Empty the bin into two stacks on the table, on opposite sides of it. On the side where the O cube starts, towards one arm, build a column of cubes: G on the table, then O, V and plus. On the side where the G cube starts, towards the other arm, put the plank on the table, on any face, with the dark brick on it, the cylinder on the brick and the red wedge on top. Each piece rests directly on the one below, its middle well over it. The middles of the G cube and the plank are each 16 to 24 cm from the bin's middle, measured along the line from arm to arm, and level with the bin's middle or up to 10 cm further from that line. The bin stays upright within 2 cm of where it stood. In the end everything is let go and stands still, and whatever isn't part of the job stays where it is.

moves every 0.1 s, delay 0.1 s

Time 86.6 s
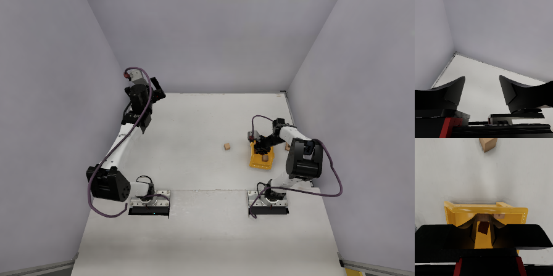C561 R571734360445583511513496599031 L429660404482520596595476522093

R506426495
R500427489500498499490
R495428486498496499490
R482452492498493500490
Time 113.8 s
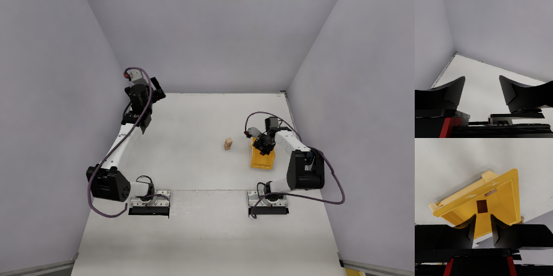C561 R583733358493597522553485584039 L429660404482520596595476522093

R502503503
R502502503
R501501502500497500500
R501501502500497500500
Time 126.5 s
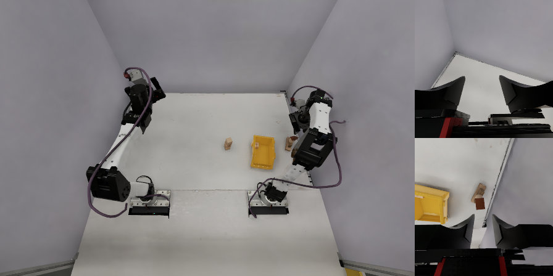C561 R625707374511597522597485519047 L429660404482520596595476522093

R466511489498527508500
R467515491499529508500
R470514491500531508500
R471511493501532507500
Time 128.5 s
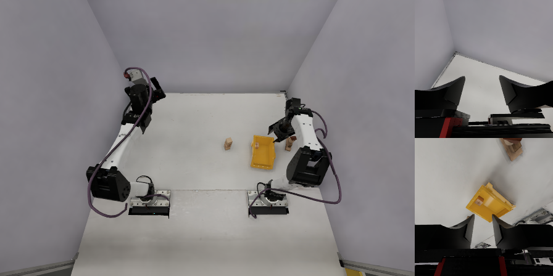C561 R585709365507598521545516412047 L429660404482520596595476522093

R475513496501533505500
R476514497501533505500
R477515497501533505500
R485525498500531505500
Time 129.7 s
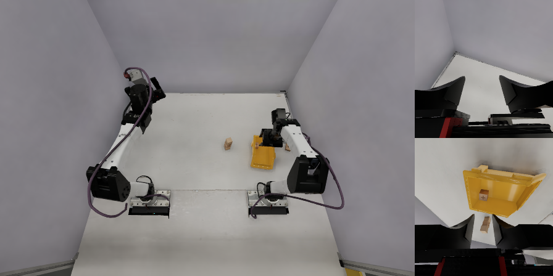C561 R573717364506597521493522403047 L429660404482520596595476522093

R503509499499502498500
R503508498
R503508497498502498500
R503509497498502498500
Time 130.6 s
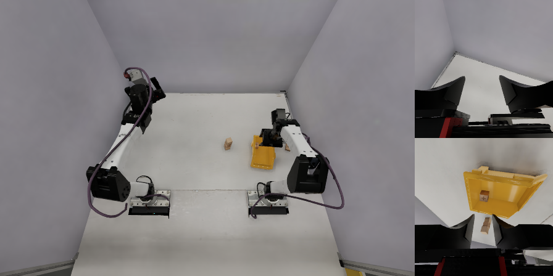C561 R574718365507597522492523403047 L429660404482520596595476522093

R501508497
R500505499
R500504499
hold
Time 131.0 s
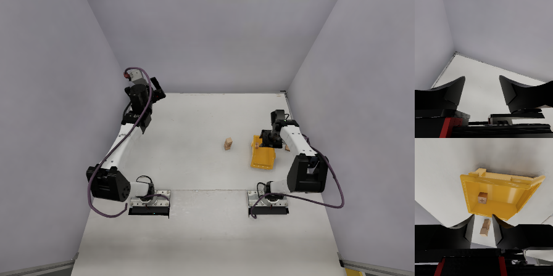C561 R574720364508598520491521403047 L429660404482520596595476522093

hold
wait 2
R498508502
R496516504500501500500
R495523505
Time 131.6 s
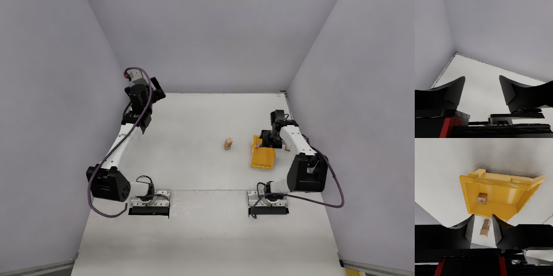C561 R574721364508598520491520402047 L429660404482520596595476522093

R495522507
R497517509
R498510510503502500500
R499508510503502500500
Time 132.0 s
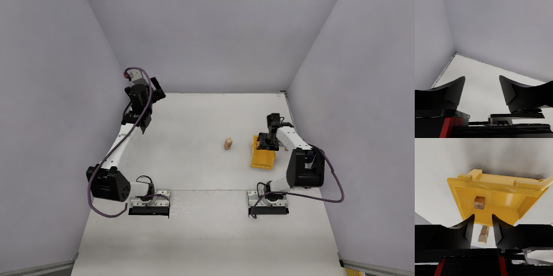C561 R573728364508598517491518402047 L429660404482520596595476522093

R499507508
R499508507
R498508505
R498506505
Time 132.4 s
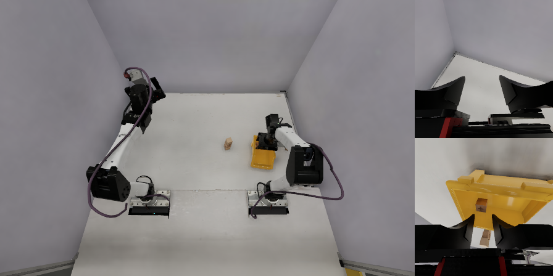C561 R573731366508598519489519403047 L429660404482520596595476522093

R499505504
R501504503
R501503502
R501502501
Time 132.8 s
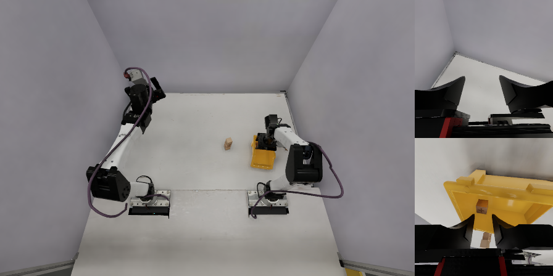C561 R572733367508598519489520403047 L429660404482520596595476522093

hold
hold
hold
hold
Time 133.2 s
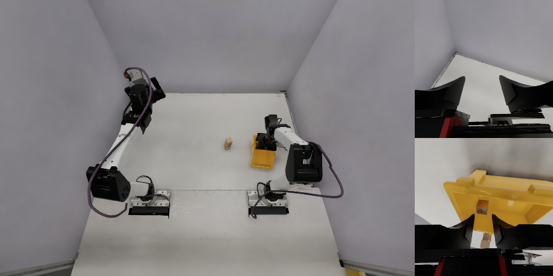C561 R572733367508598520489521403047 L429660404482520596595476522093

R501503500
R501507500
R501509500
R501510501
R500506502
R500506503
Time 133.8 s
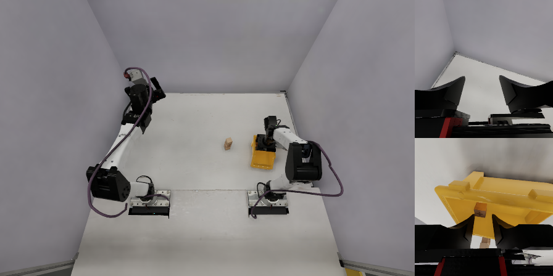C561 R572736366508598519489519403047 L429660404482520596595476522093

R500506503
R501505503
R500504502
R500503501
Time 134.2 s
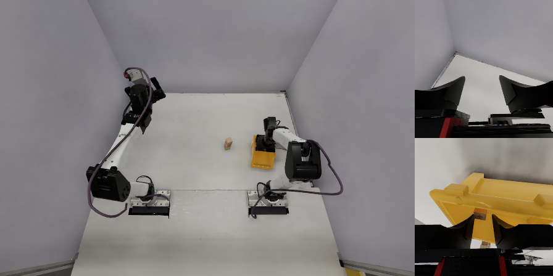C561 R572738367508598519489520403047 L429660404482520596595476522093

R500502501
hold
hold
hold
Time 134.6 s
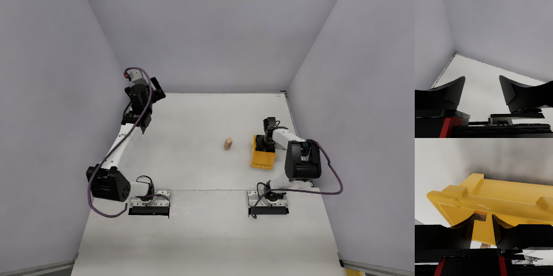C561 R572739367508598519489520403047 L429660404482520596595476522093

hold
hold
R500500500500500500472
R500500500500500500472
R500500500500500500479
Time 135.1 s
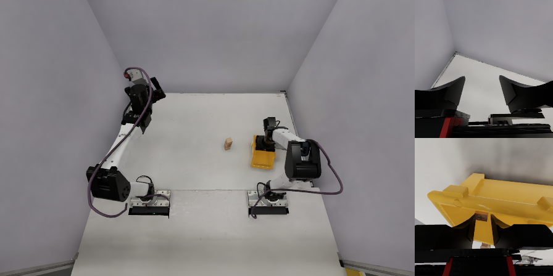C561 R572739367508598520489521403036 L429660404482520596595476522093

R500500500500500500488
R500500500500500500488
R500500500500500500488
R503482500502500500490
R507464501504500500490
R507447498504500500490
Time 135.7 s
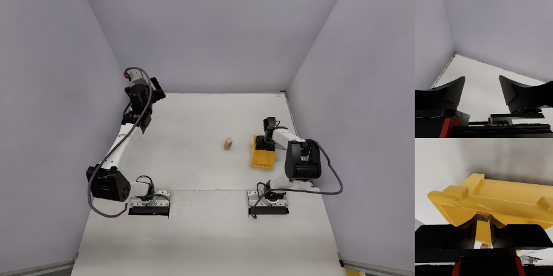C561 R572739367508598519489520403032 L429660404482520596595476522093

R507432499506500500490
R505423498505499500490
R503423491
R502425486
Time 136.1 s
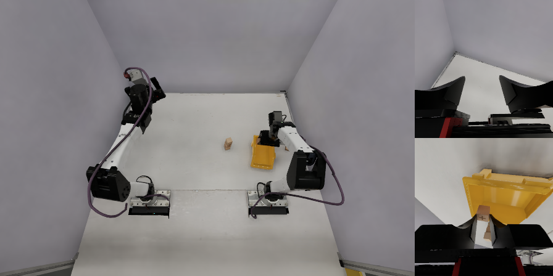C561 R574721368509596525488526404032 L429660404482520596595476522093

R502425483497499501490
R487439484495495501490
R473452485492491500490
R459475489493488500490
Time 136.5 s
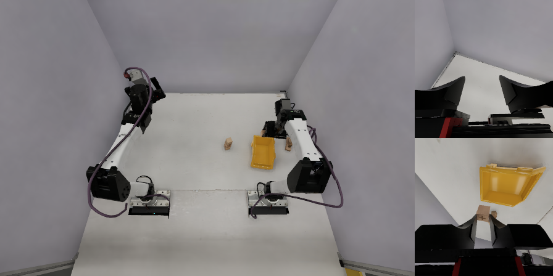C561 R574700368509596526489527404032 L429660404482520596595476522093

R452492494494487500490
R454503499497489501490
R470500502500493501490
R469497505502494501490
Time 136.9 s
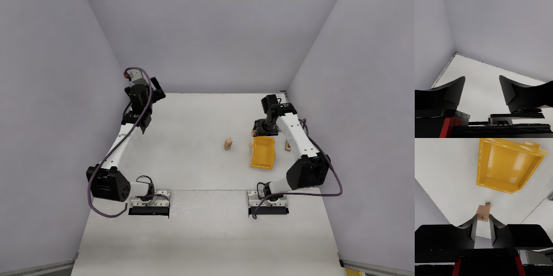C561 R559699366506598521505520402032 L429660404482520596595476522093

R465496508503493501490
R457498510504490501490
R464495511504492502490
R466495512505493502490
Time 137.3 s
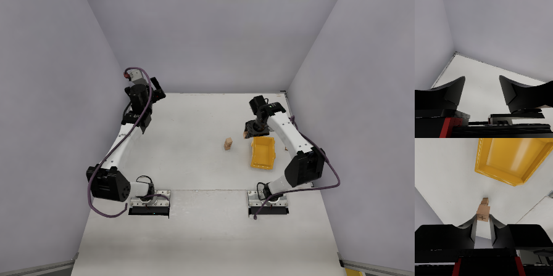C561 R549702366504598519515518403032 L429660404482520596595476522093

R464494513505493502490
R458495513505491502490
R463495511504492502490
R474500508504494502490
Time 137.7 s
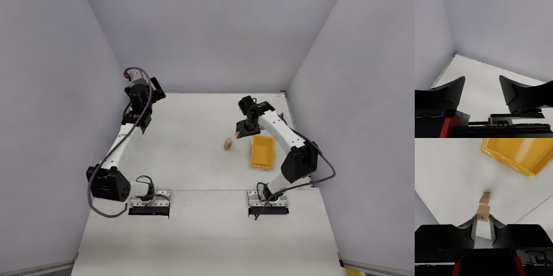C561 R538704367502598520525519405032 L429660404482520596595476522093

R483503506503496502490
R486505504503495502490
R487510502501495501490
R489512500500495501490
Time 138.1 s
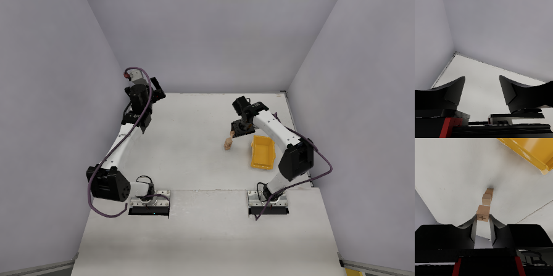C561 R533706369500598522528521406032 L429660404482520596595476522093

R491509499499495501490
R493507500500496501490
R494506499500496501490
R495507498500497501490
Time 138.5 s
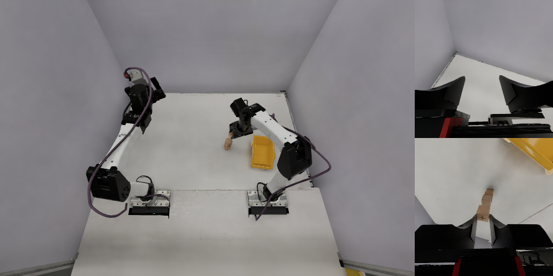C561 R532709369501598521530520407032 L429660404482520596595476522093

R497507499
R498507500
R497504501
R497502500
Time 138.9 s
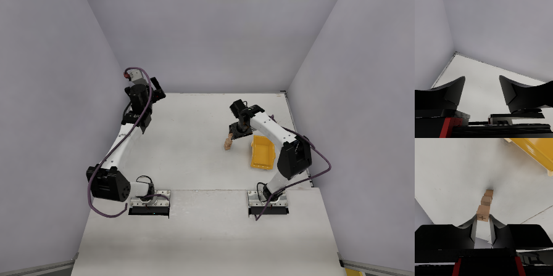C561 R532711369501598521530520407032 L429660404482520596595476522093

R497500500
R498499499
R498499499
R498500499
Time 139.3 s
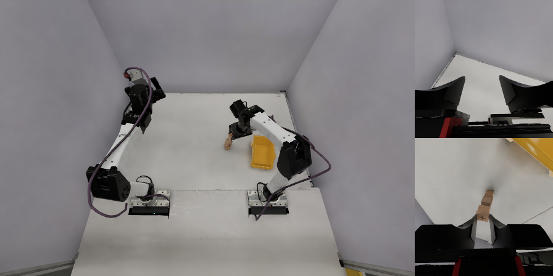C561 R532712369500598521531520407032 L429660404482520596595476522093

R498500499
R498500499
R498500499
R498500499
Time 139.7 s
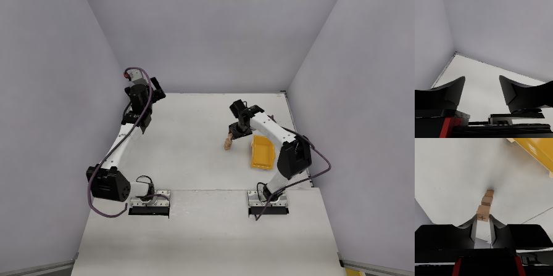C561 R532712369500598522532520408032 L429660404482520596595476522093

hold
hold
hold
hold
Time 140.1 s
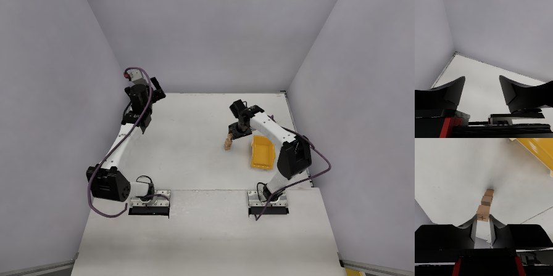C561 R531712369499598521532520408032 L429660404482520596595476522093

hold
R499503499500502500490
R498506499
R497510499
R495510500501503500490
R494510501501504500490
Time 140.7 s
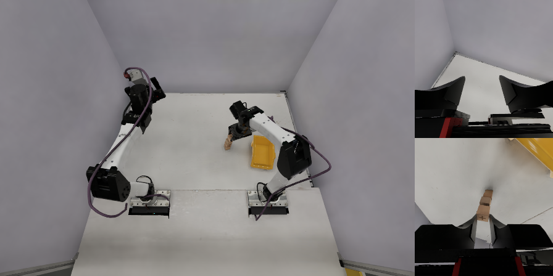C561 R531714368499598520533519408032 L429660404482520596595476522093

R493509501502504500490
R496506502502504500490
R498503503502503500490
R500500504502503499490
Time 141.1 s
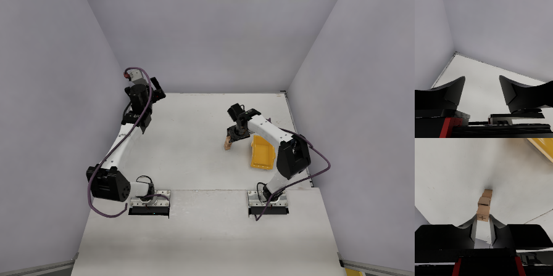C561 R530717367499598520532519407032 L429660404482520596595476522093

R500499504502503499490
R500499503501503499490
R501499503501503499490
R501501503501503499490
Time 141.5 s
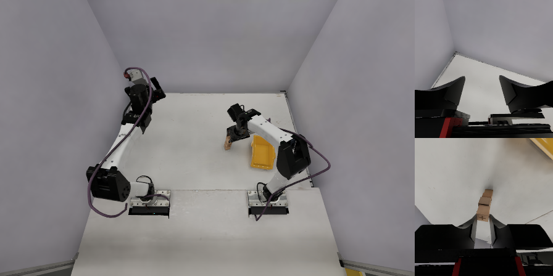C561 R529717368499598521531520407032 L429660404482520596595476522093

R501503502
R501503502501501499517
R501503501501500499517
R501503500501500499515
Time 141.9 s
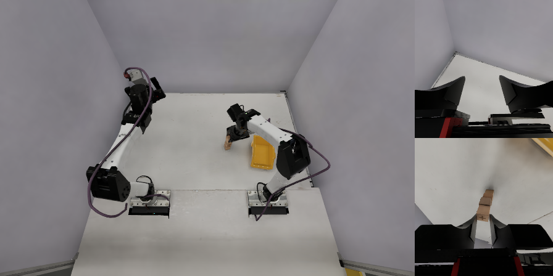C561 R529717368499598521529521407039 L429660404482520596595476522093

R502503500
R502502499
R502501500
hold
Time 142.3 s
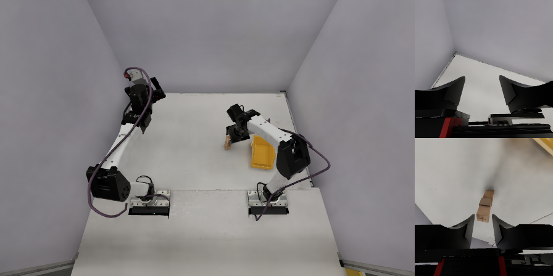C561 R529717368499598522529521407047 L429660404482520596595476522093

R501480499502500500500
R500458499504500502500
R500441496504500502500
R501426496505500503500
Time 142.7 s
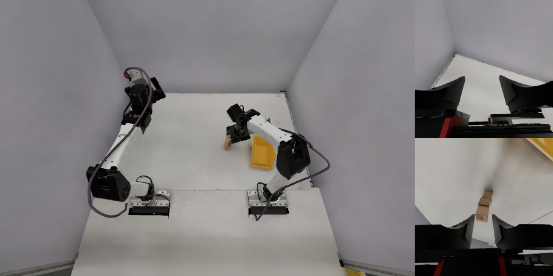C561 R529715368500598521530520407047 L429660404482520596595476522093

R510440483503501502500
R520462471
R525482464496501498500
R524491467496501498500
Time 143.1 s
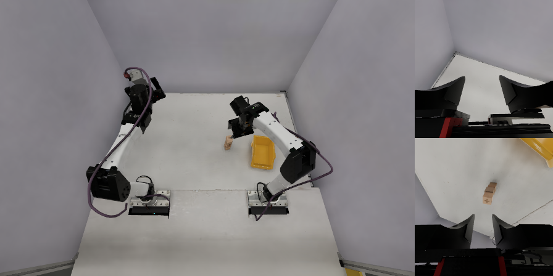C561 R530700366498596527529526408047 L429660404482520596595476522093

R520495474496501498500
R514496482
R512497485
R510497487
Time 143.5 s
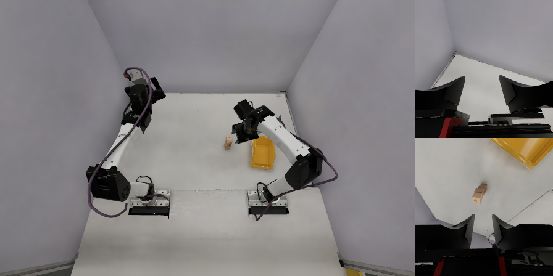C561 R534699359500597523529522407047 L429660404482520596595476522093

R510498486
R509496488
R508496489500500501500
R508497489
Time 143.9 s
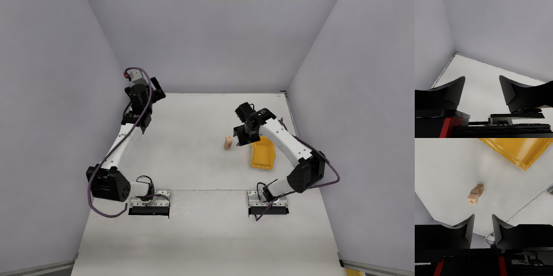C561 R536700356500598522530521407047 L429660404482520596595476522093

R507497490
R506496492
R504494495
R503494497
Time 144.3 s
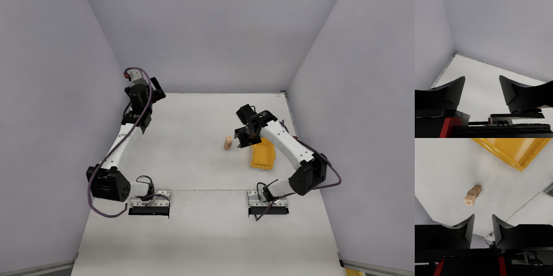C561 R537701354501598522530520407047 L429660404482520596595476522093

R503494497
R503494497
R503494497
R503495497
R503497497
R502499498
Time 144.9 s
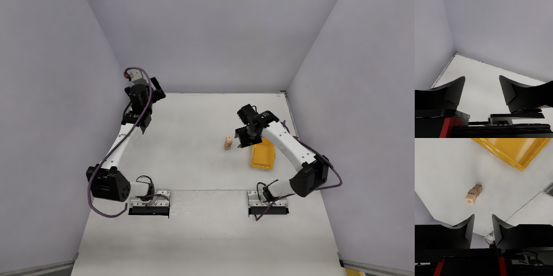C561 R538700354500597523529522407047 L429660404482520596595476522093

R501501498
R499501498
R499501499
hold
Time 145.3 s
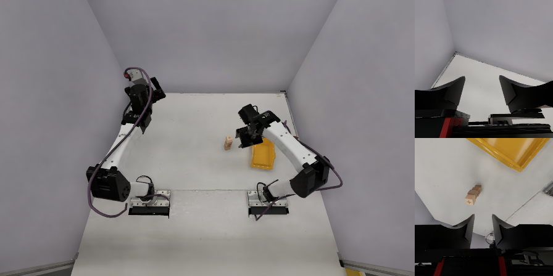C561 R539699353500597523529522407047 L429660404482520596595476522093

hold
hold
hold
hold
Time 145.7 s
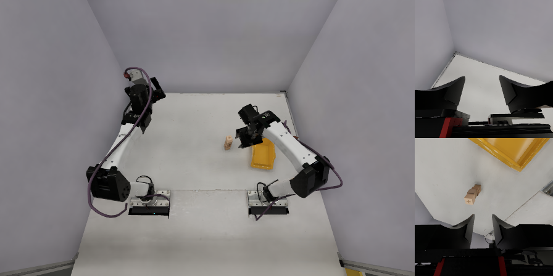C561 R538699353500597522529521407047 L429660404482520596595476522093

hold
hold
hold
hold
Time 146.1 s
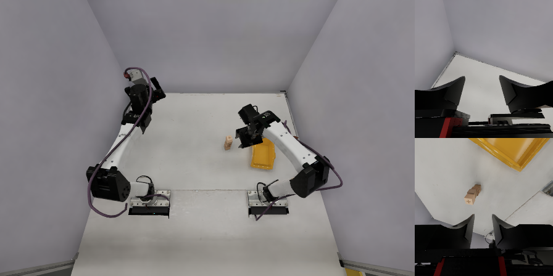C561 R538699353499597522529521407047 L429660404482520596595476522093

hold
hold
hold
hold
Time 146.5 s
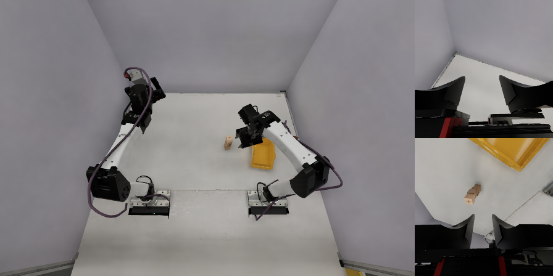C561 R538699353499597522529521407047 L429660404482520596595476522093

hold
hold
hold
hold
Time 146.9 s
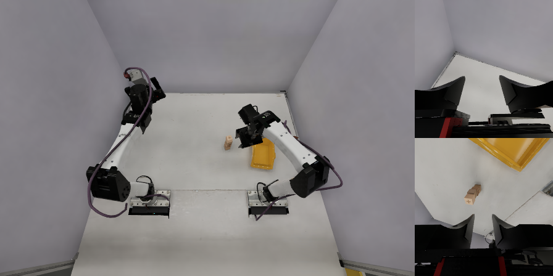C561 R538699353499597522529521407047 L429660404482520596595476522093

done
